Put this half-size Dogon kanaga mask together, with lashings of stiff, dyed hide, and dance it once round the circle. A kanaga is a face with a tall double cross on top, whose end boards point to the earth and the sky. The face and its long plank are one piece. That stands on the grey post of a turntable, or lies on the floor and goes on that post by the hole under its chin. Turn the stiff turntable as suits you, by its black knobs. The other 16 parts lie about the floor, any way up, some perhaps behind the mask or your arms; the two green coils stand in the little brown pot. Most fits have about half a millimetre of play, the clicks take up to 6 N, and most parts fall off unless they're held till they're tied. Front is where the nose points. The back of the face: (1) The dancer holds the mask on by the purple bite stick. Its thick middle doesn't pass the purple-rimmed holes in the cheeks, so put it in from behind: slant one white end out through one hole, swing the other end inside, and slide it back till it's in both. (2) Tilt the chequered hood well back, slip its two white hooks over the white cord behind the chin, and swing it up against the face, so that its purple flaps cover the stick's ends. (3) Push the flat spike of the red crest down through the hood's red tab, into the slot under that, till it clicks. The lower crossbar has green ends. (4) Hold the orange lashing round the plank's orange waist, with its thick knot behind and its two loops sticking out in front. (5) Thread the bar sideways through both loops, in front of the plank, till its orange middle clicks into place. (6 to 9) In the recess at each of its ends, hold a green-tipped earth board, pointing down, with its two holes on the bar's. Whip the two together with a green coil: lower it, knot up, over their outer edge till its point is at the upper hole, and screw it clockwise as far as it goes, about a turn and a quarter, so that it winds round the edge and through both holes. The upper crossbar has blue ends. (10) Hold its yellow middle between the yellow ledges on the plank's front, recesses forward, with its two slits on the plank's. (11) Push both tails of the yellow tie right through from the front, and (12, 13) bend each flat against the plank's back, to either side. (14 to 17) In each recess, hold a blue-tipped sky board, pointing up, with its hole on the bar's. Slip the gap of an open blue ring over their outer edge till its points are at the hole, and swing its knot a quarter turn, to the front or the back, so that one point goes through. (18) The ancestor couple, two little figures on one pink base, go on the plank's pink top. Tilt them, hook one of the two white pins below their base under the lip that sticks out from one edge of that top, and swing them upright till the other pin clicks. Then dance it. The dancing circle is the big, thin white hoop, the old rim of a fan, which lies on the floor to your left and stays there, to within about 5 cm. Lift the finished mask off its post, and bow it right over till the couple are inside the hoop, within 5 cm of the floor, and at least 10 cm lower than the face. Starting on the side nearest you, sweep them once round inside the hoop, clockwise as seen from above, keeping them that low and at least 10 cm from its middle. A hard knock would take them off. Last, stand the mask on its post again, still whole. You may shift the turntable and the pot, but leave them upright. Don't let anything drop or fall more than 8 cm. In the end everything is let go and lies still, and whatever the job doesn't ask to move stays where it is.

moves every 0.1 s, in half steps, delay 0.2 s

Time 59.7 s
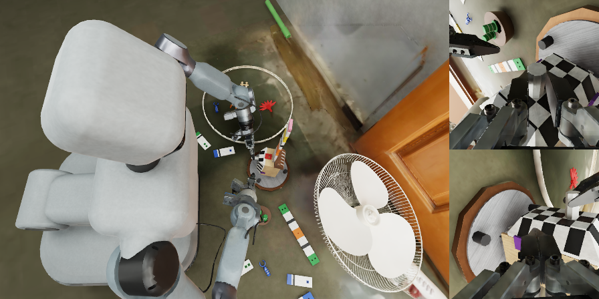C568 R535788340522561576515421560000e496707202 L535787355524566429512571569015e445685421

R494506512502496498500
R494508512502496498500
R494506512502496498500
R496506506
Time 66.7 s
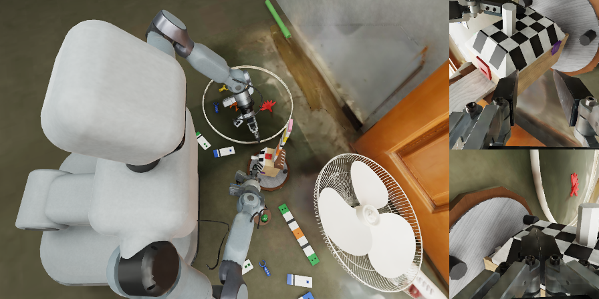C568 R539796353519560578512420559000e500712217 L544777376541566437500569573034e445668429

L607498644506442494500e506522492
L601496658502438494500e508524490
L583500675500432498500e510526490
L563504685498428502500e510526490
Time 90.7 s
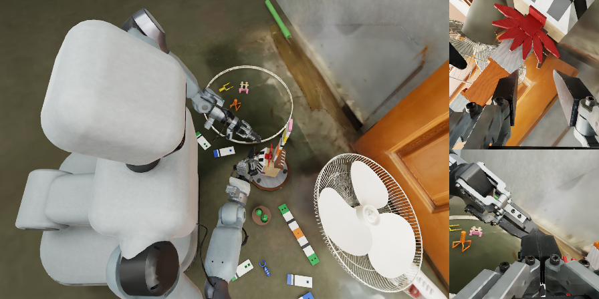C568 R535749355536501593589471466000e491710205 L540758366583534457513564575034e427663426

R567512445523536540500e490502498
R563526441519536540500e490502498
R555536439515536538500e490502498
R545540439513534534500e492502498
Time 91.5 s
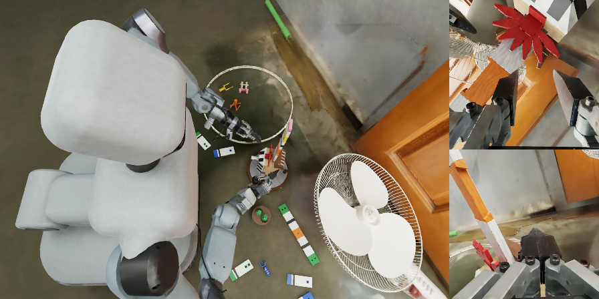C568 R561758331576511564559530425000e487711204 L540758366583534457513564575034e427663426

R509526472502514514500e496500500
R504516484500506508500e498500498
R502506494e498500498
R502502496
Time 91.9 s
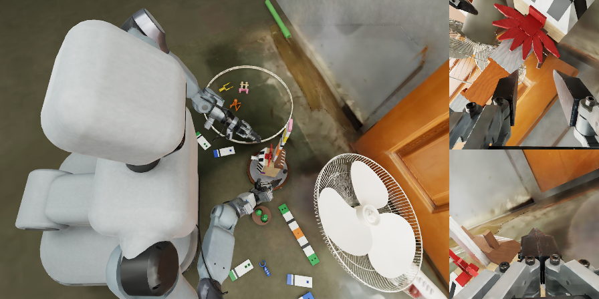C568 R563765325581518555545539420000e486711203 L540758366583534457513564575034e427663426

hold
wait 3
R508504494500504502500e500500502
R524512486500508506500e504502506
R543524471500516510500e510502510
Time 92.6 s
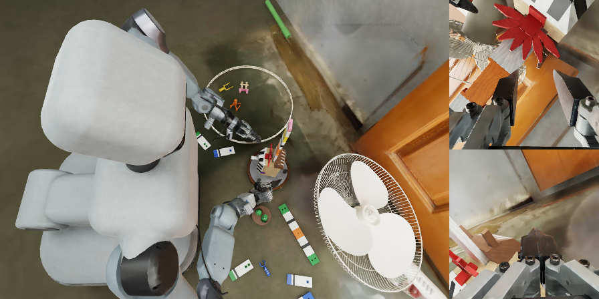C568 R563765324582519555545540420000e486711203 L540758366583534457513564575034e427663426

R563536457498524514500e518502516
R577544445498530518500e524502520
R583552434498534522500e528500521
R583558424500540526500e532500525
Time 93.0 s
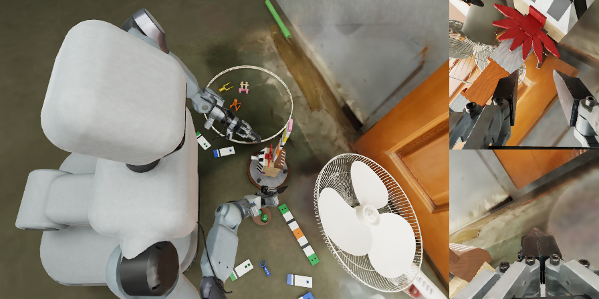C568 R572772317586528543529543415000e488712205 L540758366583534457513564575034e427663426

R578562417501544530500e535498527
R568564417503544534500e537498529
R555566419503544536500e539496531
R539564425503546536500e539494533
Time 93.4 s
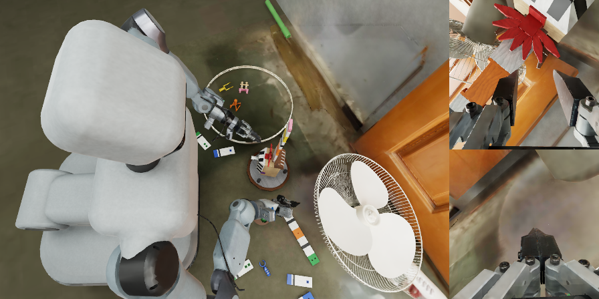C568 R587786300586547517492546412000e495712211 L540758366583534457513564575034e427663426

R523560438505544538500e539494535
R507554450507542540500e539492533
R495546460509540540500e537490531
R484536478511536538500e535490529
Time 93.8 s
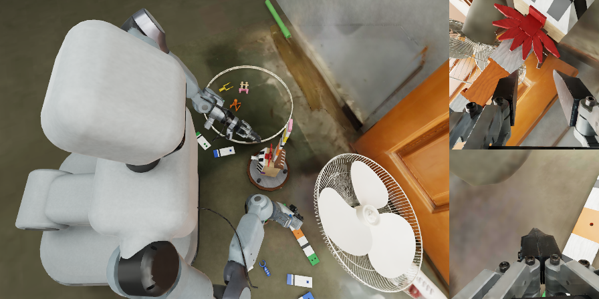C568 R591801286570571493450541423000e502711217 L540758366583534457513564575034e427663426

R478528490509532534500e533490529
R474520502509528532500e529490527
R474512508511524528500e524490524
R480506510508518522500e520490518
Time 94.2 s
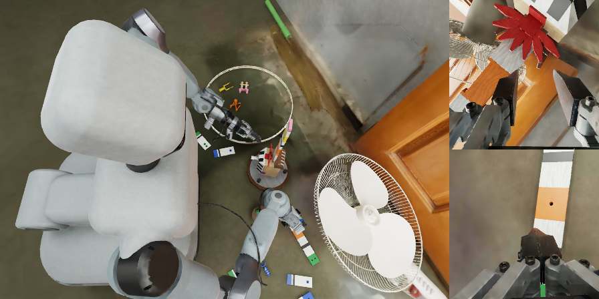C568 R585809282543589484423527442000e508709223 L540758366583534457513564575034e427663426

R486502508504514516500e516492514
R492498508502508510500e510496510
Re504498502
hold
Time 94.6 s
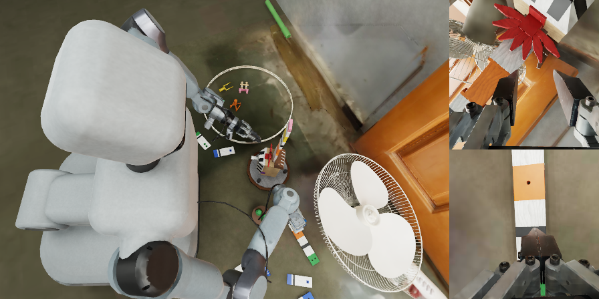C568 R580811284527595484413517453000e512707226 L540758366583534457513564575034e427663426

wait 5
R502506500500500500540
R504512500500500502540
R506514500498500504540
R508514498498500502529
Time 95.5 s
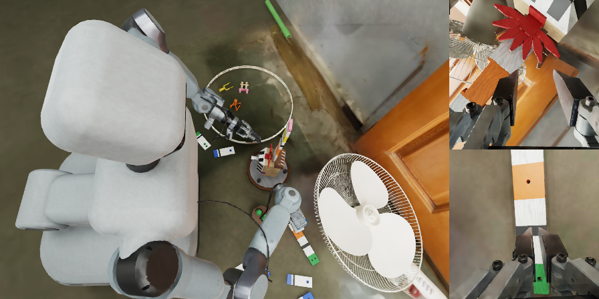C568 R580811285526595484413516454017e513707228 L540758366583534457513564575034e427663426

R508512500498500502516e492510522
R504514498498500504508e490510524
R498518500
R502518496498502504500
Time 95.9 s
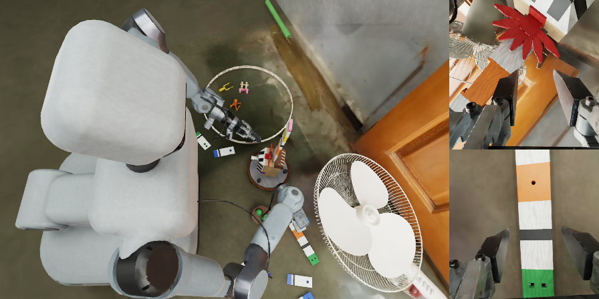C568 R582813285524596484413514453054e513708231 L540758366583534457513564575034e427663426

R502516498
R504514500496500502500
R504514498
R504514498498500504500
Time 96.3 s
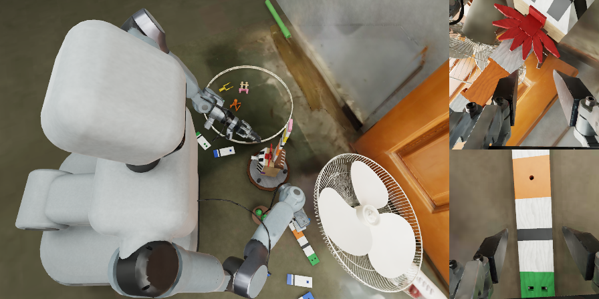C568 R582816285521596482412511454055e513708235 L540758366583534457513564575034e427663426

R502516496
R504516496498500502500
R502514498
R502508498498500502500
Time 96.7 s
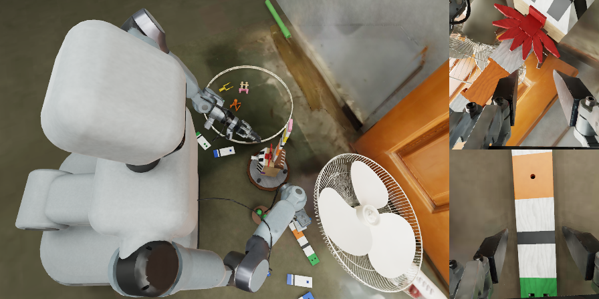C568 R583819285519596481412509453055e514708239 L540758366583534457513564575034e427663426

R500506498
hold
hold
hold
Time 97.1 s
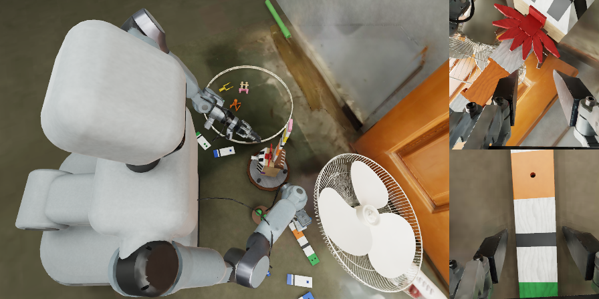C568 R583821285518596480412507453055e514708241 L540758366583534457513564575034e427663426

hold
R500502500500500500460
R500500500500500500460
R500500500500500500460
R500500500500500500461
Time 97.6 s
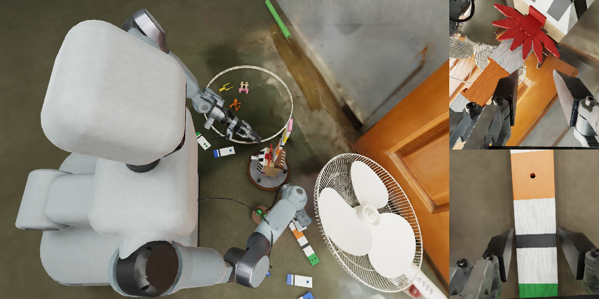C568 R583821285518596480412507453042e514708241 L540758366583534457513564575034e427663426

R500500500500500500461
R500500500500500500461
R498484500502500498490
R498470500504500494490
R490442496506500486490
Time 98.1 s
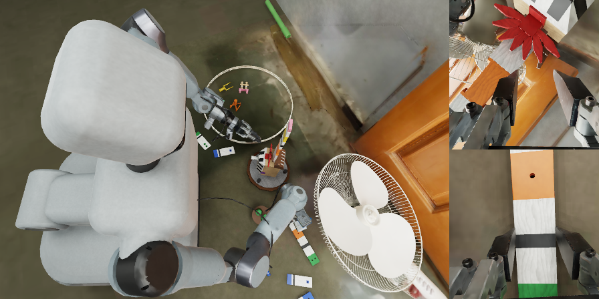C568 R583821285518596480412507453039e514708240 L540758366583534457513564575034e427663426

R476422494510500482490
R478448504508498488490
R488482514504496496490
R496498508
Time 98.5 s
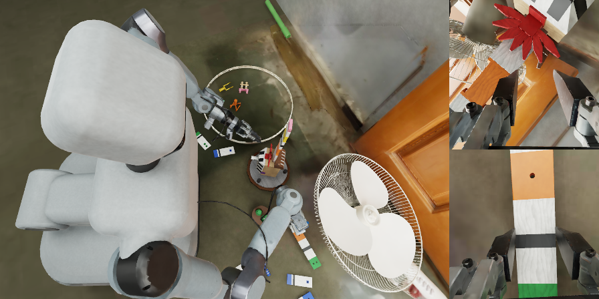C568 R581810282527595484412517455039e511708227 L540758366583534457513564575034e427663426

hold
hold
L504502506500498502500e500502500
L514510526498490504500e500506498
L527520552498478508500e500512496
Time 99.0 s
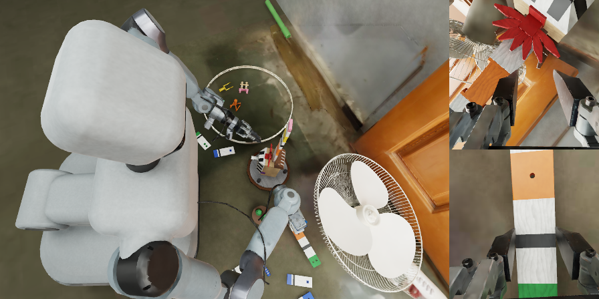C568 R580809283528595485413518454039e510709225 L540758366583534457513564575034e427663426

L537534577498470512500e500518494
L540542597496462514500e500524492
L540552615494454518500e502528490
L530562623488450522500e502532488
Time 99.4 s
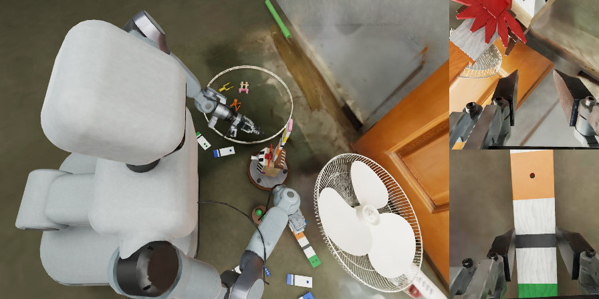C568 R580809283528595485413518454039e510709225 L546763378587539471495566574034e427665425

L522570626484446526500e504536486
L508578624483444528500e508538486
L498580608477444528500e512540486
L482588588471444533500e514544484
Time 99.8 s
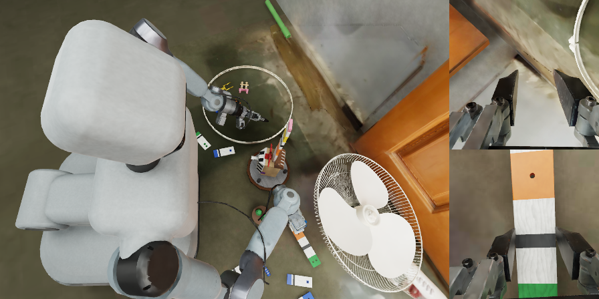C568 R580809283528595485413518454039e510709225 L551777404584555500455568558034e428672423

L473590559467446533500e516544482
L473584529461450533500e520546482
L472578497455454533500e522544482
L477566468453458529500e526542482
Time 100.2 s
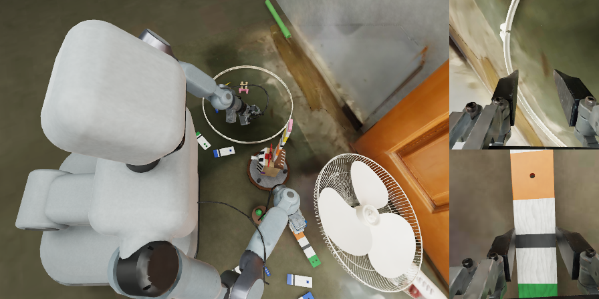C568 R580809283528595485413518454039e510709225 L546796419564576515423562516034e430680419

L487552442448464525500e528540481
L495538420446470525500e528540479
L504520412448476521500e530538481
L520500406450480515500e530532483
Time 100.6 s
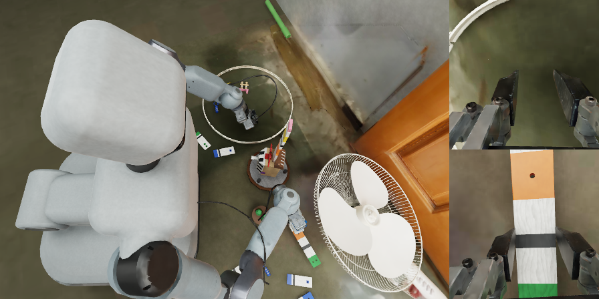C568 R580809283528595485413518454039e510709225 L541809409542591498413540472034e435688416

L522488408452484513500e530528483
L526478412456488509500e528526485
L525474424462492507500e524520488
L525474440470494505500e522516490
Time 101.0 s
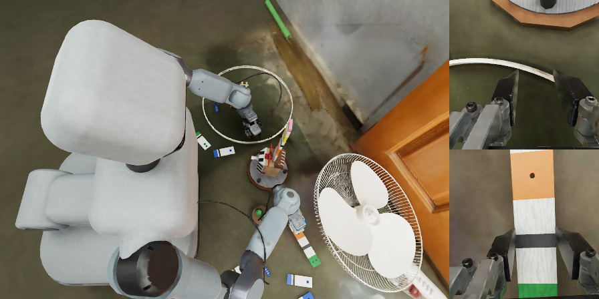C568 R580809283528595485413518454039e510709225 L543808388533589469415514450034e441695412

L521478458478496502500e518512492
L512488474488498502500e510508494
L504498492e506504498
hold
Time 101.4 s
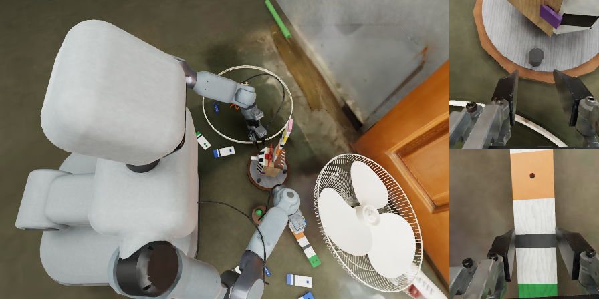C568 R580809283528595485413518454039e510709225 L548803377531583453417501445034e444698410

hold
hold
hold
L502504496500500500489
L504510492500500500489
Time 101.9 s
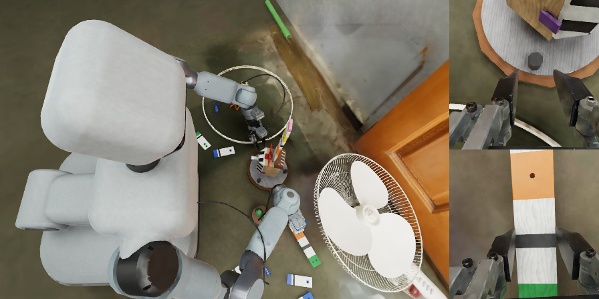C568 R580809283528595485413518454039e510709225 L548803376531582453417500445034e445698410

L504512490500500500493
L504514494
L504514494
L504512494
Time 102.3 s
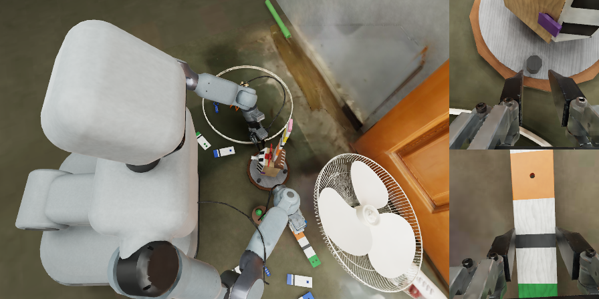C568 R580809283528595485413518454039e510709225 L549805375531582452417499445024e446699409

L504510494
L504510496
L504512494
L504512494
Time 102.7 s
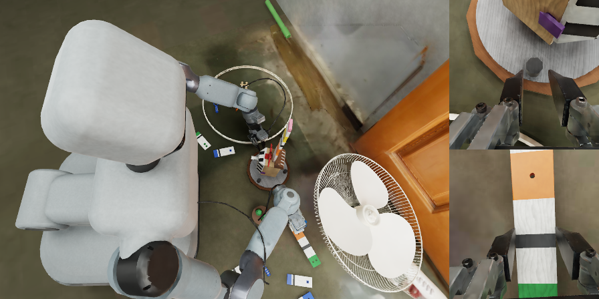C568 R580809283528595485413518454039e510709225 L549807374531582452417499444024e447701408

L506512492
L506512494
L506512494
L504512496
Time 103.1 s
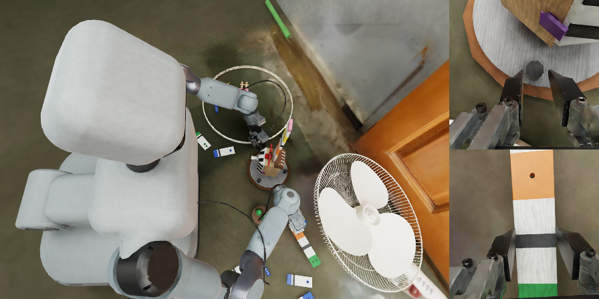C568 R580809283528595485413518454039e510709225 L550809372531582452417499444024e448702406

L506512494
L504512494
L504512494
L504512494
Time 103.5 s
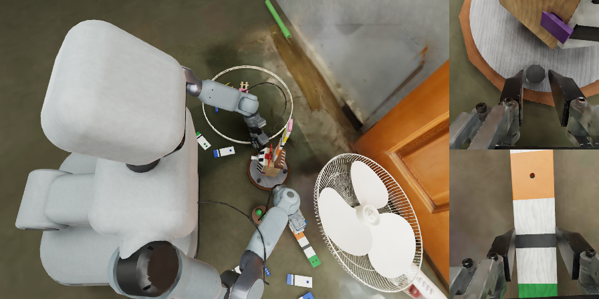C568 R580809283528595485413518454039e510709225 L551812371531582452417499444024e449704405

L506512494
L506510496
L502506498
hold
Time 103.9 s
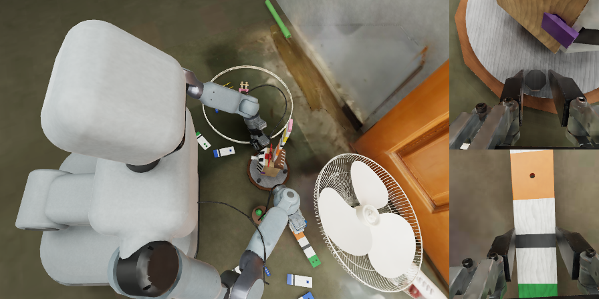C568 R580809283528595485413518454039e510709225 L552814369531582452417499444024e451705404

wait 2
L486502494500496500500
L474500488500490500500
L464500481498488500500
L462500477498492502500
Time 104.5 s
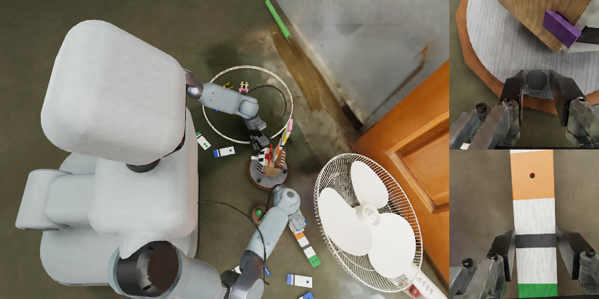C568 R580809283528595485413518454039e510709225 L551814370533582454418501442024e449705403

L466504477
L470504475496496502500
L469504473496496502500
L467504471496498504500
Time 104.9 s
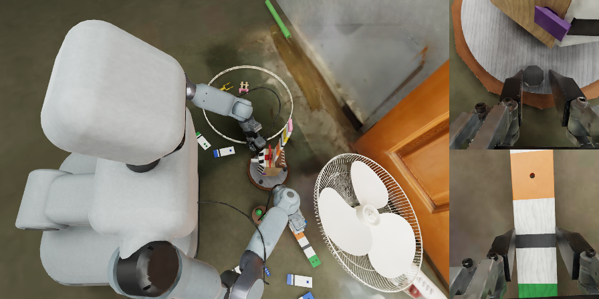C568 R580809283528595485413518454039e510709225 L548814369537582457422502437025e443704403

L475504472
L477504472496498502500
L475504470
L471504467496498504500
